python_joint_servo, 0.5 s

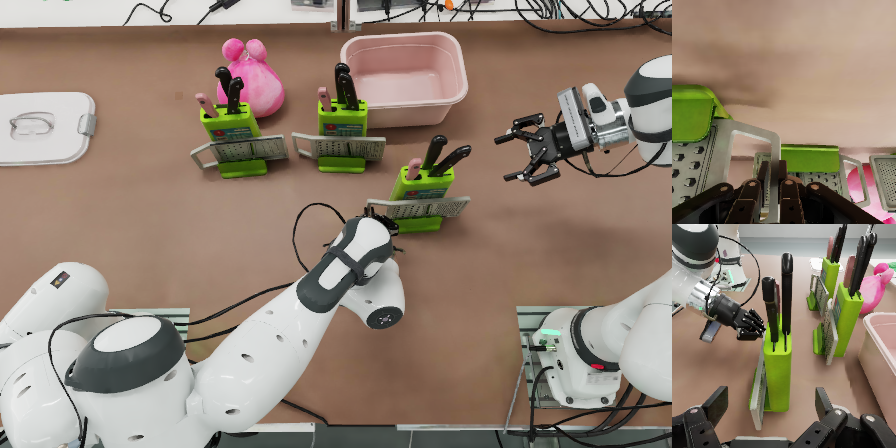R joints 49 -23 -47 -155 53 126 -127, 366 -326 244, -6 83 -56, 100 7 0, 84. L joints 57 -52 -129 -115 37 151 59, 307 -48 81, 81 1 -59, -1 100 0, 10. Camera -45 29 1035, 32 1 -95, -1 -100 -1
right.servo_j([0.848, -0.410, -0.827, -2.714, 0.918, 2.199, -2.221])
right.gripper.move(0.084)
left.servo_j([0.990, -0.899, -2.251, -2.005, 0.649, 2.630, 1.035])
left.gripper.move(0.010)

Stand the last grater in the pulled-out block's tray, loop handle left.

left.servo_j([1.011, -0.971, -2.270, -1.963, 0.641, 2.641, 1.005])
left.gripper.move(0.000)
